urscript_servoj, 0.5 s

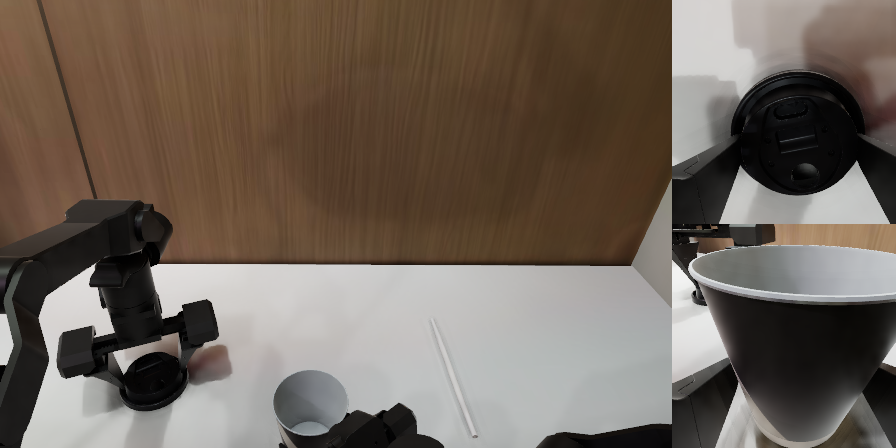R joints 38 122 33 76 0 0, 365 30 33, 77 59 -23, 61 -80 -1, 70. L joints 0 137 118 -70 0 -21, 466 250 22, 0 0 -100, 35 -94 0, 71. Camera 35 30 541, 84 -5 -53, -3 -100 4
servoj([0.6574, 2.1366, 0.5841, 1.3232, 0.0026, 0.0075]) # right
rq_move(46) # right
servoj([0.0019, 2.3990, 2.0587, -1.2265, 0.0043, -0.3581]) # left
rq_move(45) # left

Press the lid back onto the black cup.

rq_move(50) # right
servoj([-0.0153, 2.3776, 2.0671, -1.2554, 0.0040, -0.3751]) # left
rq_move(50) # left
